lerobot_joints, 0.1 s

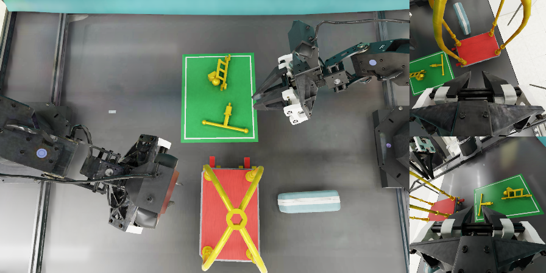R joints -29 -1 52 -73 -35 71, 81 -83 120, -17 84 -52, 93 -4 -37, 20. L joints -18 -9 35 2 28 -3, -119 83 173, -17 -57 -81, -96 27 1, 30. Camera -134 3 680, 23 5 -97, 2 -100 -4
{"right_j1.pos": -29.1, "right_j2.pos": -1.5, "right_j3.pos": 51.9, "right_j4.pos": -72.9, "right_j5.pos": -35.3, "right_j6.pos": 71.4, "right_grip.pos": 31, "left_j1.pos": -17.6, "left_j2.pos": -9.2, "left_j3.pos": 34.8, "left_j4.pos": 1.7, "left_j5.pos": 28.3, "left_j6.pos": -2.8, "left_grip.pos": 46}

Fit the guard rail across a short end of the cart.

{"right_j1.pos": -31.0, "right_j2.pos": 3.6, "right_j3.pos": 48.6, "right_j4.pos": -71.0, "right_j5.pos": -32.8, "right_j6.pos": 64.5, "right_grip.pos": 31, "left_j1.pos": -17.6, "left_j2.pos": -9.2, "left_j3.pos": 34.8, "left_j4.pos": 1.7, "left_j5.pos": 28.3, "left_j6.pos": -2.8, "left_grip.pos": 47}
